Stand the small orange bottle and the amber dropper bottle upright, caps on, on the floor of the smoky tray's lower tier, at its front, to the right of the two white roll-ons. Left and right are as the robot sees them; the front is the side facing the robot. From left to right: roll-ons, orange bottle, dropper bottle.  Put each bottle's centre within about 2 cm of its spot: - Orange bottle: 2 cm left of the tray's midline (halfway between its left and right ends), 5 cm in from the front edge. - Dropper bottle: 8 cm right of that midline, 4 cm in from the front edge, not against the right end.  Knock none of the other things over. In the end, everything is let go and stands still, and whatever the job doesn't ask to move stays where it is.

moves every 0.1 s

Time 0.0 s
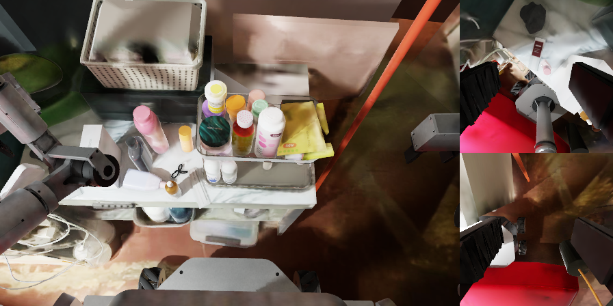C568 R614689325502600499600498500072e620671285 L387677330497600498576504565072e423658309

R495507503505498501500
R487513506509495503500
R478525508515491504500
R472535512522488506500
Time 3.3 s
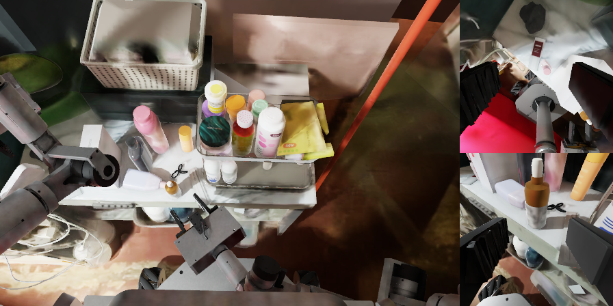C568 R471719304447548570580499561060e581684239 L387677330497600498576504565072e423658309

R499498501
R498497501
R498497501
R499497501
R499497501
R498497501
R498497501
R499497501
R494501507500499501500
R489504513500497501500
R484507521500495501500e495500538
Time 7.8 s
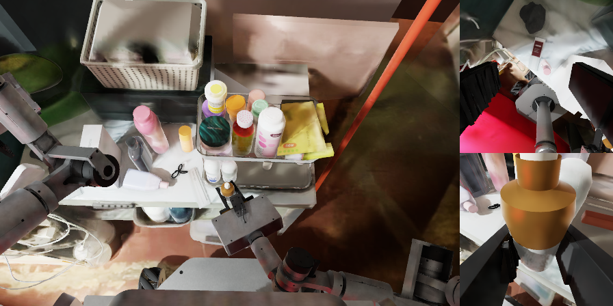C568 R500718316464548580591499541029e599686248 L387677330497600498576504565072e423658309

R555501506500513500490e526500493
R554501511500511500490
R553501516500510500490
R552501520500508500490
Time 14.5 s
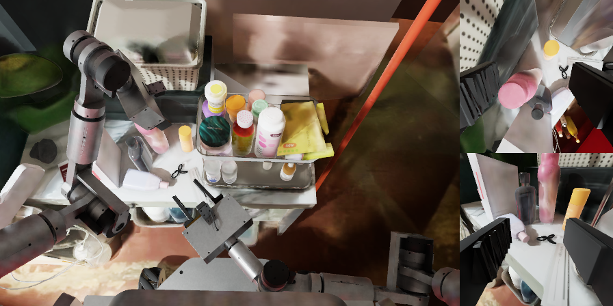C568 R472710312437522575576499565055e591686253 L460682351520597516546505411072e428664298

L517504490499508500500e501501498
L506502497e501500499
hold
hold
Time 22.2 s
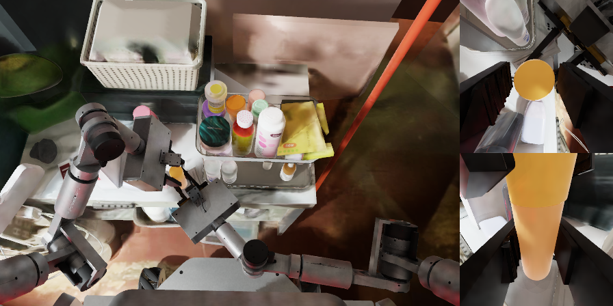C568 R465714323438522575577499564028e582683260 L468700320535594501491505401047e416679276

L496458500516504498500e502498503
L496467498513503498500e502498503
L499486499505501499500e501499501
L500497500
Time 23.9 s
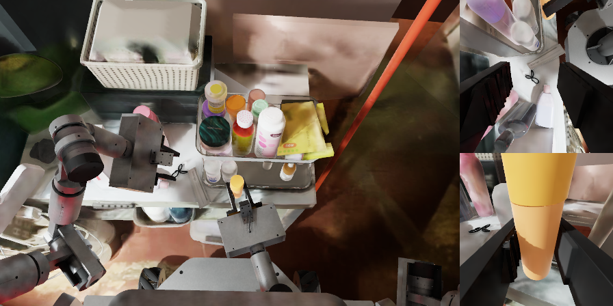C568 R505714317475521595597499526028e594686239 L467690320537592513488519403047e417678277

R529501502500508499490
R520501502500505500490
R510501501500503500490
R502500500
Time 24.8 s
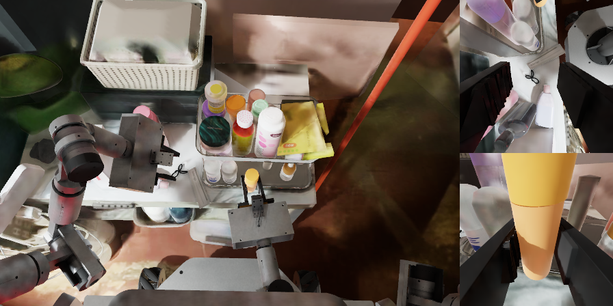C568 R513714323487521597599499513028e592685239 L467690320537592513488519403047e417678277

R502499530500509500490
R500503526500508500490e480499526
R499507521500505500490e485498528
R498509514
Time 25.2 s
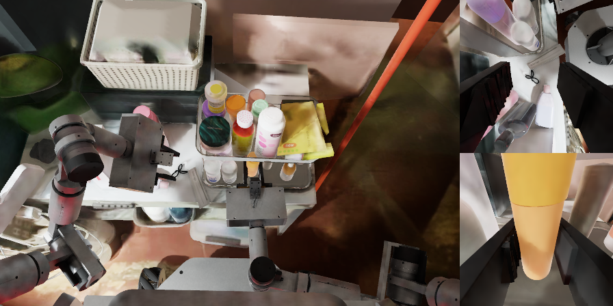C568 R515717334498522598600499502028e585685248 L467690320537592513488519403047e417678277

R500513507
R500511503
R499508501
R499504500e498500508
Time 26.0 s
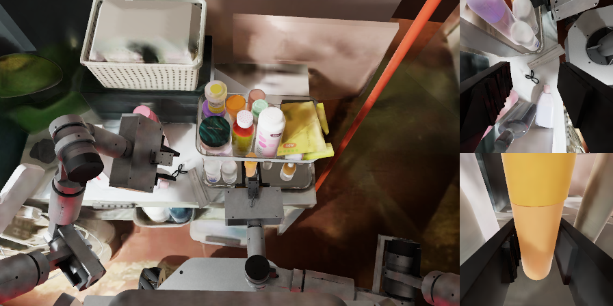C568 R514721335498522598600499502028e583685251 L467690320537592513488519403047e417678277

R501501500500500500514
R501501500500500500514
R500500500500500500505
hold
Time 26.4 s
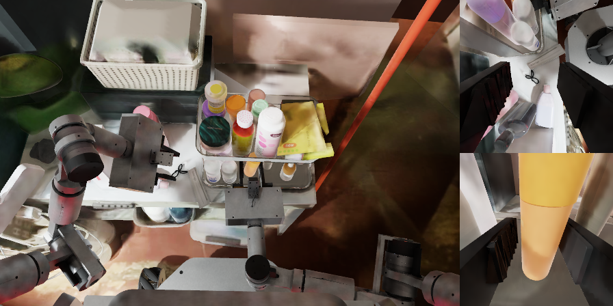C568 R514721335498521598600499502042e583685251 L467690320537592513488519403047e417678277

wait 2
R500499492
R501498485
R501498479
R501498474
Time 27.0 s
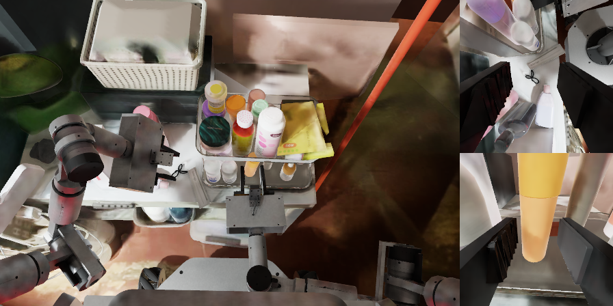C568 R515720328498521598600499502042e586685247 L467690320537592513488519403047e417678277

R503496471500495500500
R505493469500491500500
R509492467500488500500
R510492466500486500500
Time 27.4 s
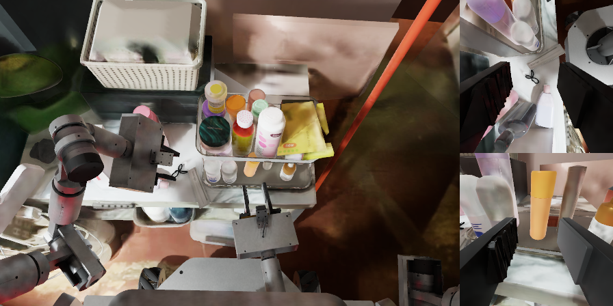C568 R516716314483521596598500517042e597686241 L467690320537592513488519403047e417678277

R509494474500490500500e536498479
R506496483500493499500e524496477
R505501492499497499500
R502502498
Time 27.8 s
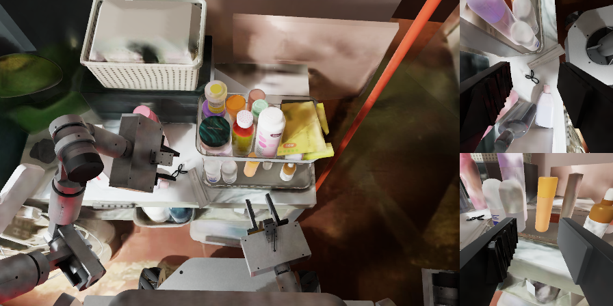C568 R517714307474521594596499527042e607685235 L467690320537592513488519403047e417678277

hold
hold
hold
hold
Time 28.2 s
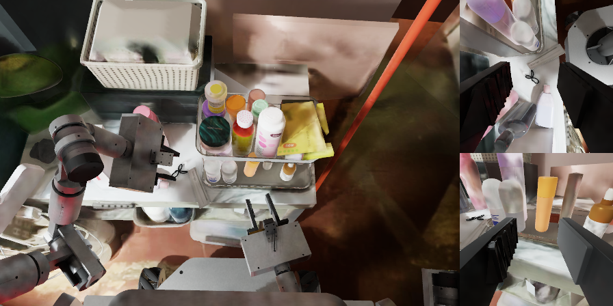C568 R517714307474521594596499527042e607685235 L467690320537592513488519403047e417678277

hold
hold
hold
hold
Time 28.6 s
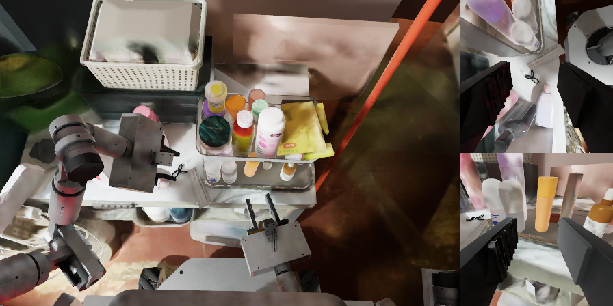C568 R517714307474521594596499527042e607685235 L467690320537592513488519403047e417678277

hold
hold
hold
hold
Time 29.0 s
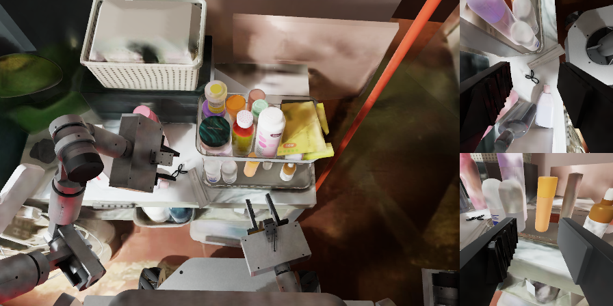C568 R517714307474521594596499527042e607685235 L467690320537592513488519403047e417678277

done
